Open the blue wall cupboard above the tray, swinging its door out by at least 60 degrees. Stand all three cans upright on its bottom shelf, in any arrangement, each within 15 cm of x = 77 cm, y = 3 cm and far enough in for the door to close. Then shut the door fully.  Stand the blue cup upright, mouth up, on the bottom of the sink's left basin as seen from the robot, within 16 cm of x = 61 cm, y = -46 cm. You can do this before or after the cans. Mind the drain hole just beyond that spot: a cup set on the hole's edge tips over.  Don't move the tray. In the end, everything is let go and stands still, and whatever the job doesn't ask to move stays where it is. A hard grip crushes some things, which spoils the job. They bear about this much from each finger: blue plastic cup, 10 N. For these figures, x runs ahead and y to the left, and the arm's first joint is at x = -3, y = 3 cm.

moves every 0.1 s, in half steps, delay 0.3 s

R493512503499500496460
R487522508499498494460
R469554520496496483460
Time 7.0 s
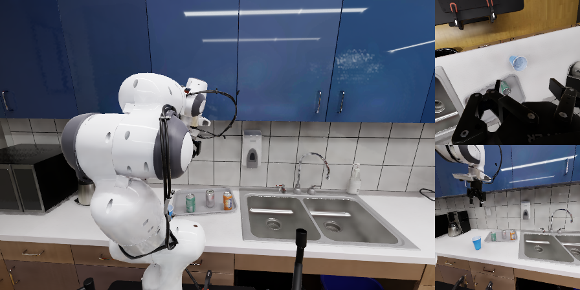C516 R455579462474596510407473523088e457525336

R457580532496494473470
R441612544493492463479
R428632550492490456488
R423642553493490452500
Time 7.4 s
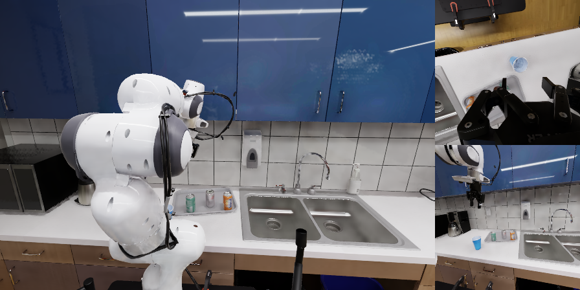C516 R452584463479597508405478521058e456524339

R423646557493490452500
R425644558493490452500
R424642560493490454500
R424640564493490454500
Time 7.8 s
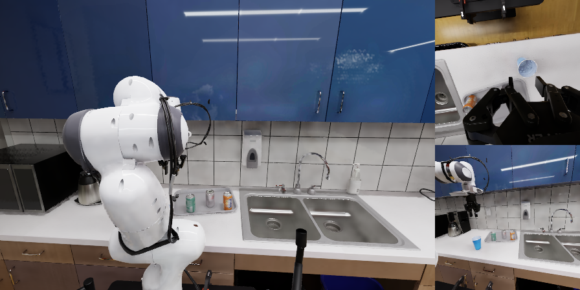C516 R440605469501600503401501515046e453522349

R421638567493490454500
R423626569494490459500
R423618569493492465500
R440590562496496473500
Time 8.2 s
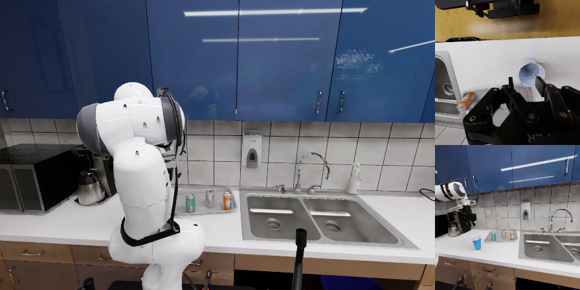C516 R431624474523597500403523509046e449520365

R456564550495498479500
R479530535496502487500
R492504525499502492500
R500488516501502494500
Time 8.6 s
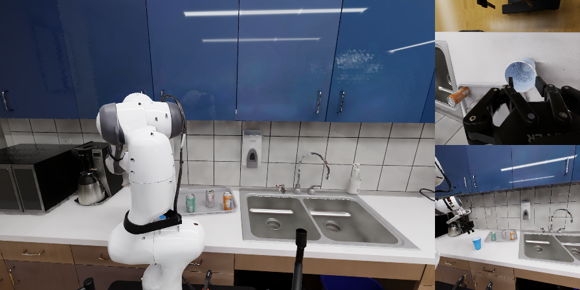C516 R419643482540592500408540502046e446524389

R503482509501502494500
R503484505501502494500
R504486503501502494500
R502490502
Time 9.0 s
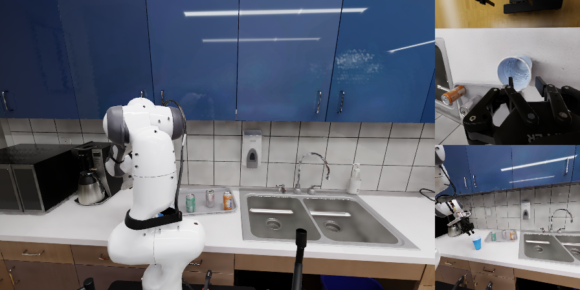C516 R418646484541591499409541501046e445526396

R500494502
hold
hold
hold
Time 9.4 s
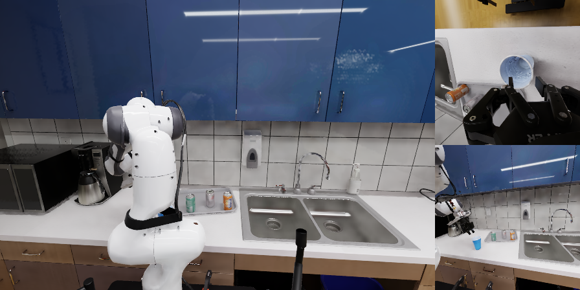C516 R418644485543590499410543502046e445526396

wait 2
R500514500
R500526502
R499556504
R497580506
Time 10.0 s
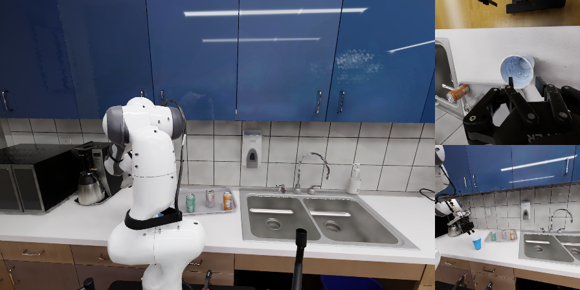C516 R418644485544590499410544502046e445527396

R495592507
R495592507
R497572506
R497552506
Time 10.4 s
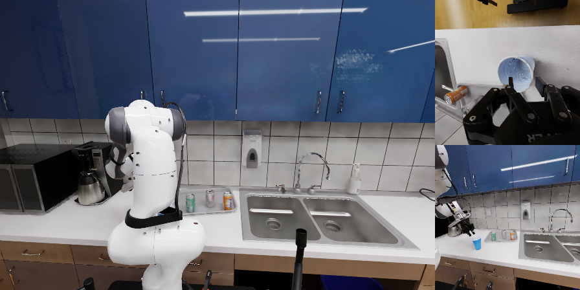C516 R419652485545589498411545502046e444529401

R497528506
R497512506
R495504505503498505465
R497500506503498505465
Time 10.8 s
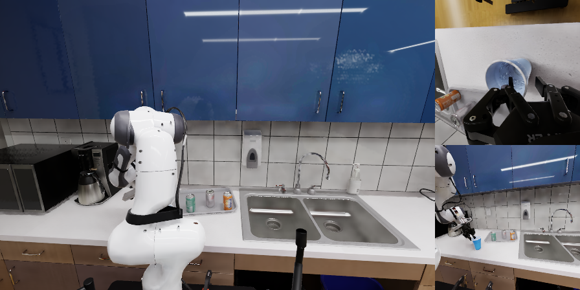C516 R419661485545589497411545502046e444532406

R499500504504500503468
R502498500502500502477
R503498496502500500486
R503498494500500500495
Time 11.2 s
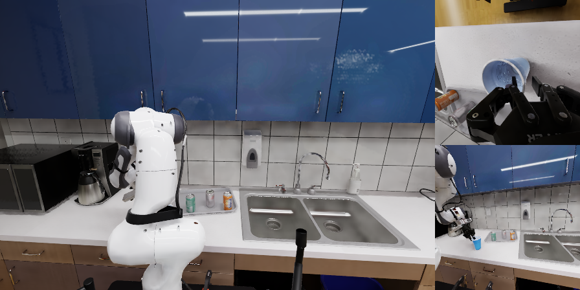C516 R418662486544590498410544503025e444532407

R509496493501500494500
R515494492500500488500
R526492492500500484500
R536488491499500482500
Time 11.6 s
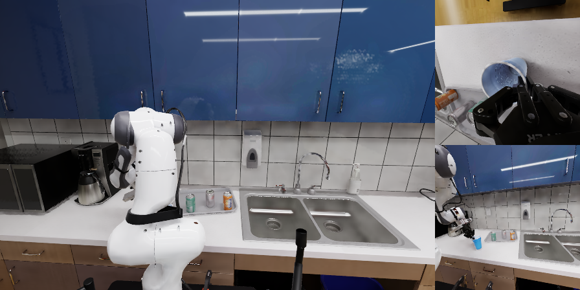C516 R418662487544590498410544503011e443532407

R540480490498500488500
R542470490497502493500
R538438489497502508500
R536408489497500518500
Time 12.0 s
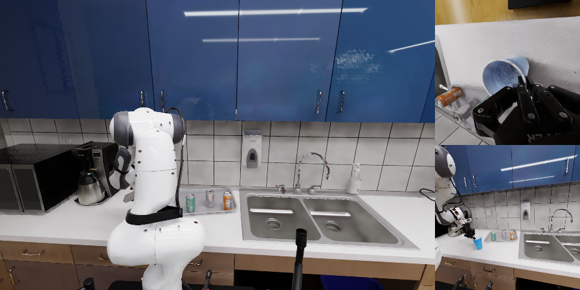C516 R421661487549587500413549502011e443532406

R531402484497498522500
R525410483497498520500
R517444480498496514500
R507474479497496510500
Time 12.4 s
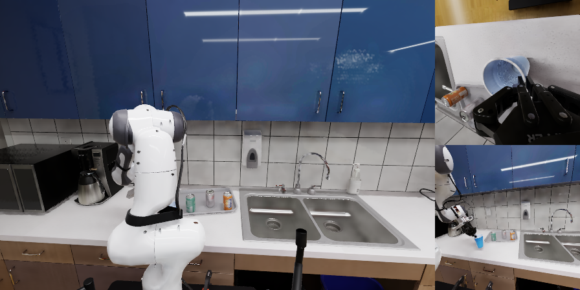C516 R425653488545589499411545505011e445529401

R503496480495496507500
R503506482493496505500
R502506486493496505500
R502504488495498505500
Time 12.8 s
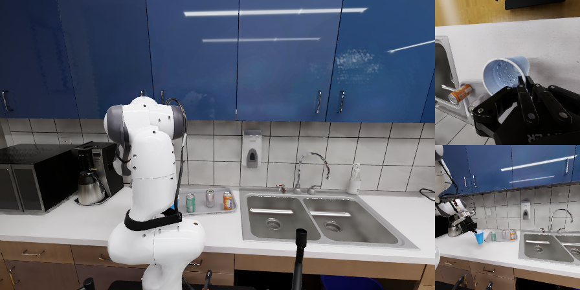C516 R426645487541591500409541505011e447525394

R501500492
R501498494
R501496496
R498496498
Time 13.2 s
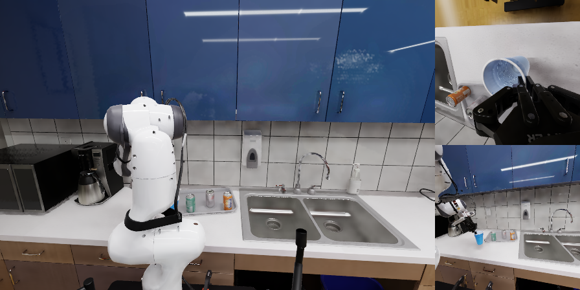C516 R427646486540592499408540504011e447525393

hold
hold
hold
hold
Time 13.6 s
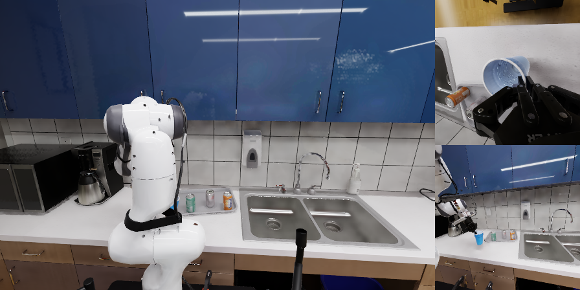C516 R427645485539592499408539503011e447525392

hold
R514502502
R526502504
R563502509500504500500
R597502516500506500500
R636502522500510498500
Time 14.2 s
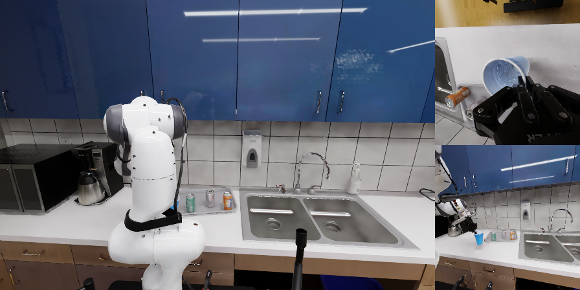C516 R428645485539592498408539503011e448525392

R660500526500510498500
R672500528502510498500
R674500528502510498500
R672502526503510496500
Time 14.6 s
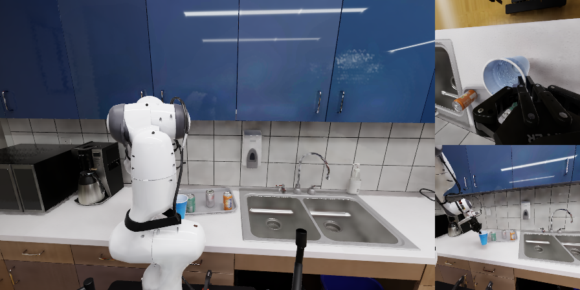C516 R444646488538592495408538508011e451524392

R670502525501510496500
R670504527501508496500
R669506533501508496500
R670508539499510496500
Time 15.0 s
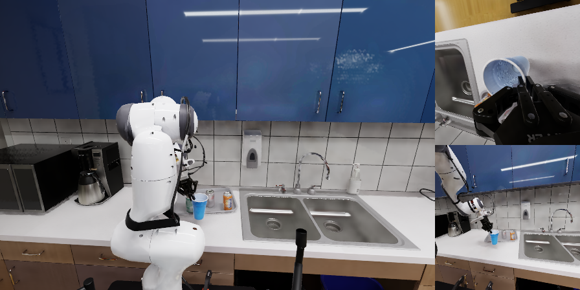C516 R468646491537593494408537514011e455524392

R671510546499510496500
R673514550499510496500
R677516550499510494500
R678516551497510493500
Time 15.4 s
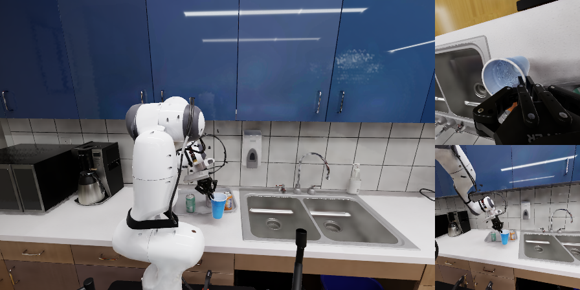C516 R493645492536593492409537521011e460525394

R678516551497510495500
R680518553497510495500
R680518553497510495500
R678520555496512497500
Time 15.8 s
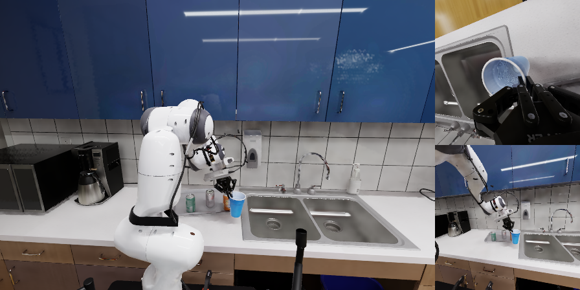C516 R518645495535593490411537527011e467528400

R676522554496512497500
R672542552494512499500
R667560547492512499500
R633606542492510499500
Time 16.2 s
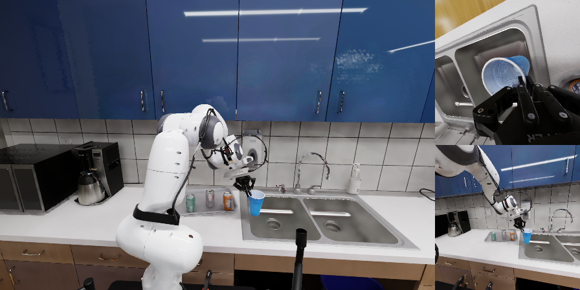C516 R548645500536593489414537534011e477536409

R604642538492508499500
R560668533492504499500
R533676533494500497500
R518658529
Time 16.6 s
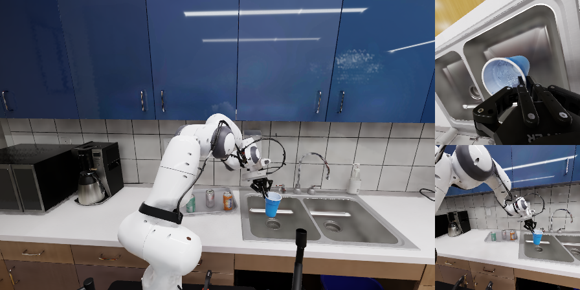C516 R569654503535593486416537539011e486547418

R512638526
R513606522499502494500
R513582520499504494500
R511560518499504494500
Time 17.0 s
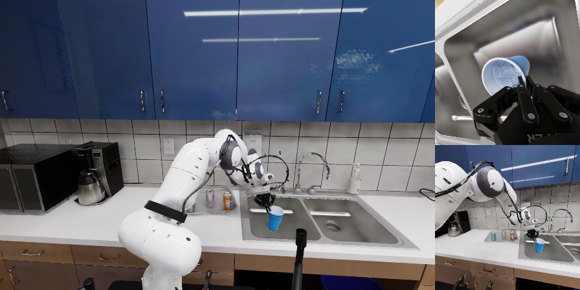C516 R572678504533593485414536537011e492560426

R510546516499504494500
R508534515499502494500
R506524513499502494500
R506520513497504493500
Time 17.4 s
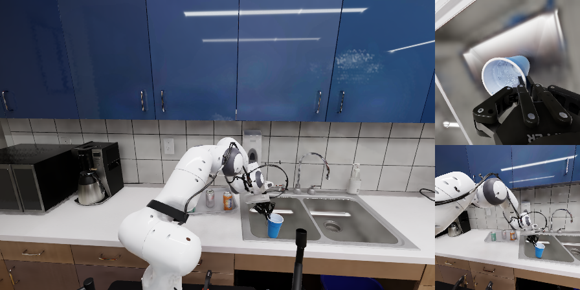C516 R572687505533593485414536537011e494566429

R506516511497504493500
R506516511497504493500
R505518509497504493500
R503516507497502495500
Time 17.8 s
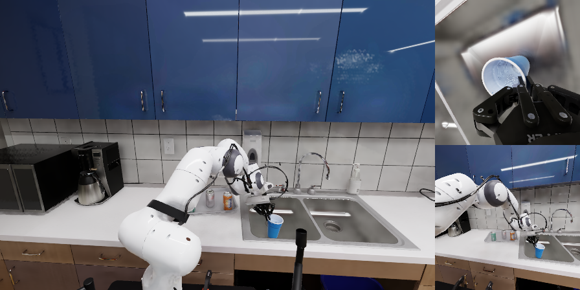C516 R573688506533593485414536537011e494568429

R501512504
R502504502
hold
R503494494
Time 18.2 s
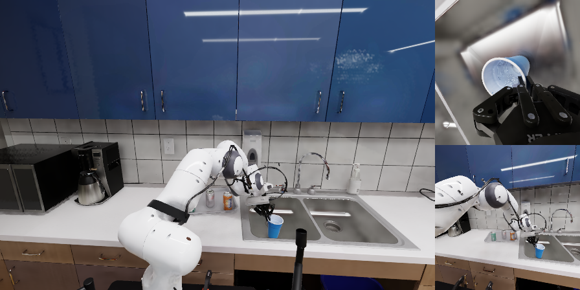C516 R573690507535593485415538538011e494570431

R501494494
R499496494
R497498495
R497498495
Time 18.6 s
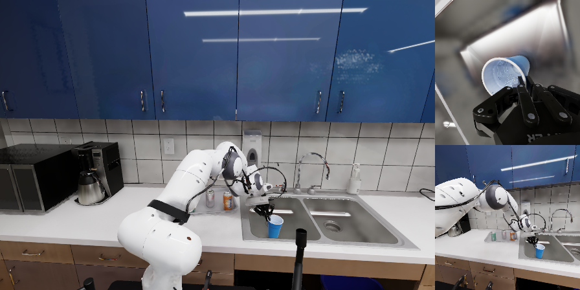C516 R574691507535592484416539538011e494571431

R497498495
R496498497
R496498497
R496496497500500500535
R496496497500500500535
R496496497500500500532
R496496497500500500524
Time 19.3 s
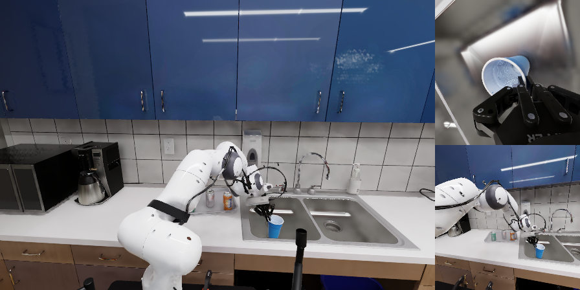C516 R574691507535592484416539538014e494571431

R490484499500500500515
R486472502500500500507
R471436508
R456406512
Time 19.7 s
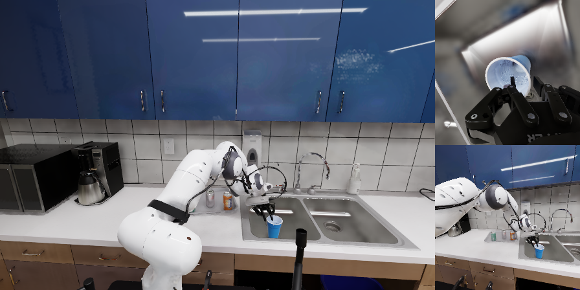C516 R574690507536592484416539537046e493570431

R434374508506498503500
R415354500510496503500
R398350481515494506500
R384354463519492509500
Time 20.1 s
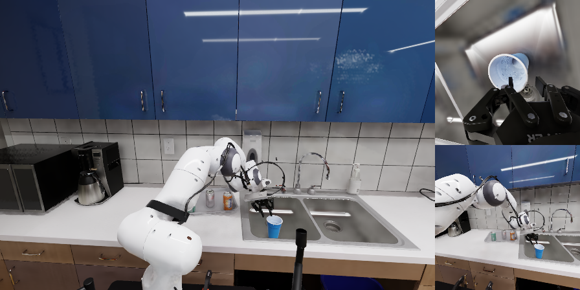C516 R570680510536592485416539537046e490563429

R374362449525490512500
R369368444529486512500
R367372444532486513500
R367374442534484513500
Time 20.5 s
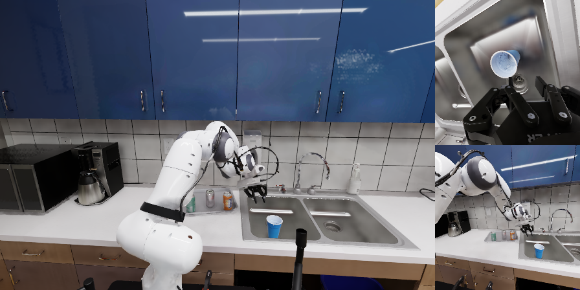C516 R558660510535593491414536536046e483548420

R369372444534482513500
R372370447534480513500
R374368449535480511500
R377366454535480511500
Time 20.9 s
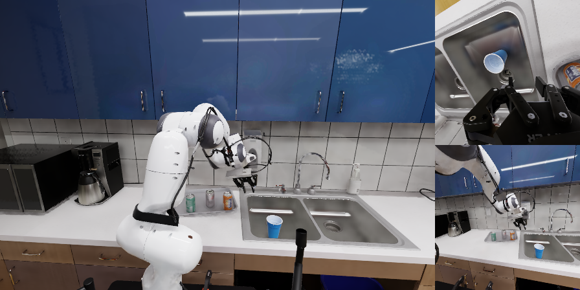C516 R538638503530595508410526535046e472530399

R379366460533482509500
R378364464533482509500
R379362472533482509500
R379362474533482509500
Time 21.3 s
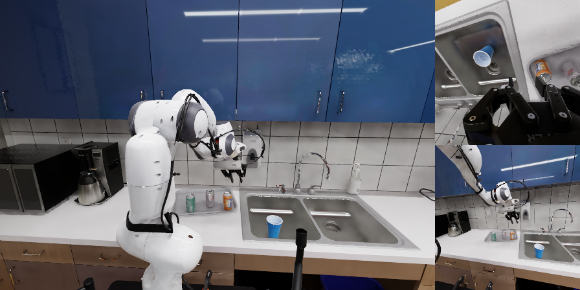C516 R519619496524594523406516531046e461521377

R380362478531482507500
R380362480529484506500
R379362486527484506500
R378360490525486508500
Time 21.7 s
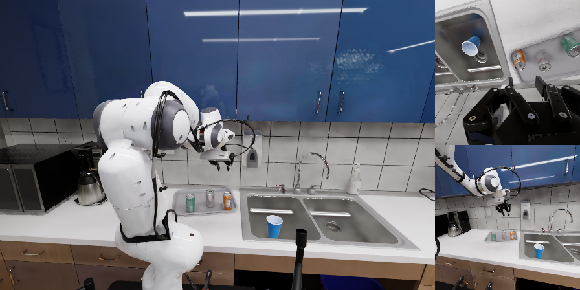C516 R501599493519590539404509526046e453521357

R379360496525486508500
R380358502523488507500
R379356510523490507500
R378354518521492507500
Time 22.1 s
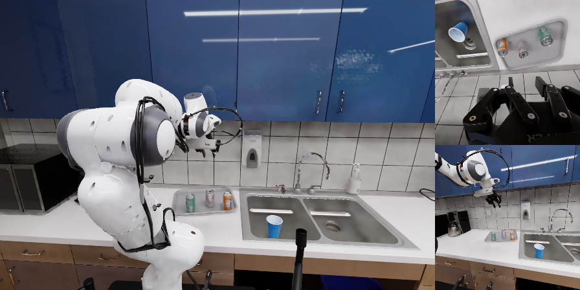C516 R485582491515585550402506520046e449524343

R377352524521492507500
R376352530519492507500
R377352536517492507500
R376352542517492507500
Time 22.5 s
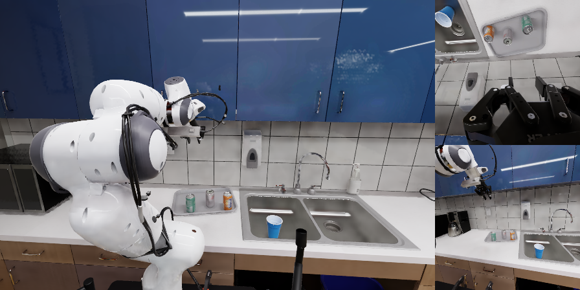C516 R467563489512579559401504515046e446527333

R376352546515492506500
R375352552515492506500
R383362553513492506500
R395370555511494506500
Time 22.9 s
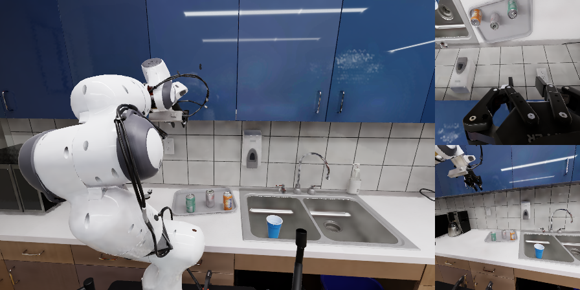C516 R448544491510573567401503512046e445528332

R424396551507496505500
R448418549505498505500
R475444545
R492462539
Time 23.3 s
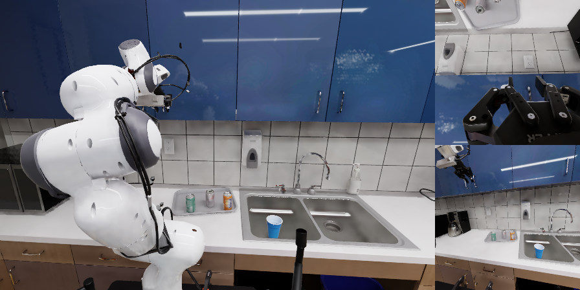C516 R429525494507568573400502508046e443526336

R501472533
R502476529
R502476525
R502476525
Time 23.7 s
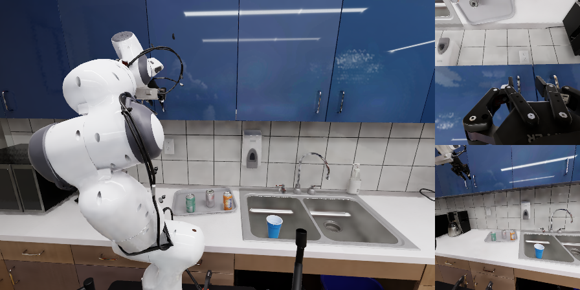C516 R425521496506567574400501507046e443525340

R501478522
R500484516
R499490510
R498496502
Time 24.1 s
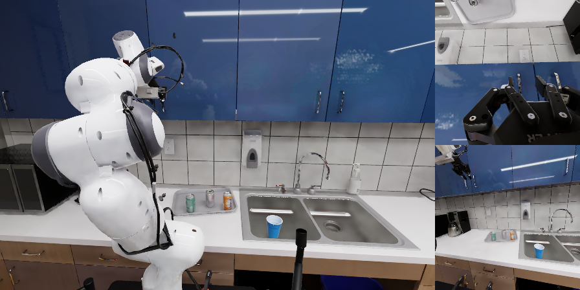C516 R426519497506567574400500508046e443524341

hold
R499500496
R499502494
R501502494
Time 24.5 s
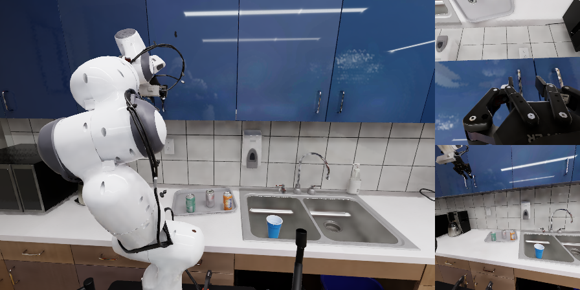C516 R426517500505567574400500508046e444524344

R501502494
R501502494
R501502496
R501502496
R500504498
R500504498
R500504498
R500504498
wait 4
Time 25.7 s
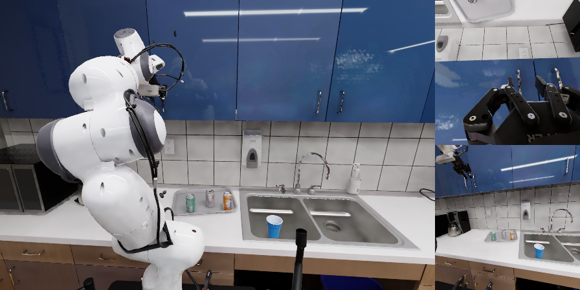C516 R425518499506567574400500508046e443524344

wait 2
R500500514
R502502527
R505504559
R507504590
R507500604
R504496610
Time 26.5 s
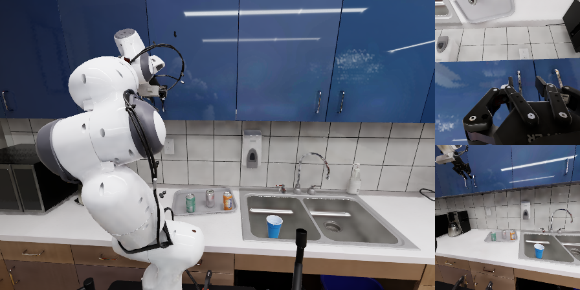C516 R426518499506568574400500508046e443524344

R503490591
R499486573
R497482548
R497480532
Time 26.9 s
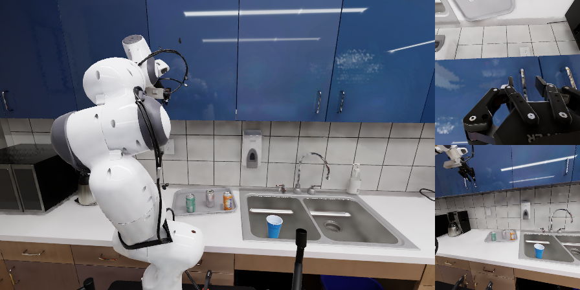C516 R427521511505568573400499508046e444522353

R496482524505500497460
R497482520505500497460
R497486518503500496460
R499486518503500496467
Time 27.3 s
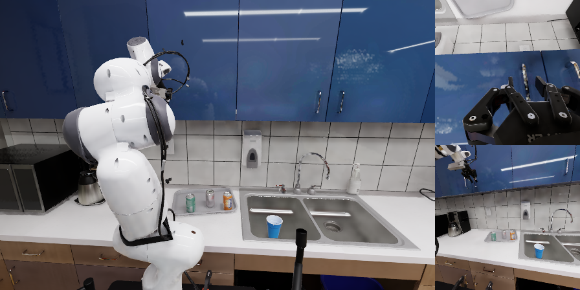C516 R427521515504568573400498507043e445521358

R499490504503498496476
R500494486502496498485
R509496451502492498493
R510496419502488498493
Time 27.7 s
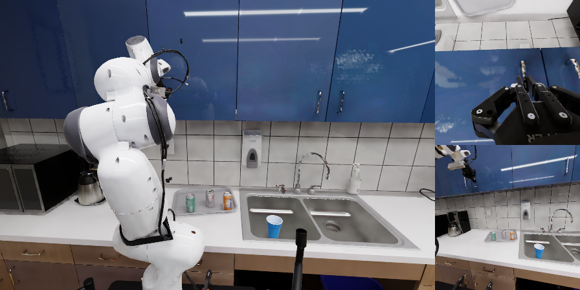C516 R427519516505568574400499507012e445521358

R519498373502480498493
R526498338502476498493
R540498310502474500493
R553498296502474500493
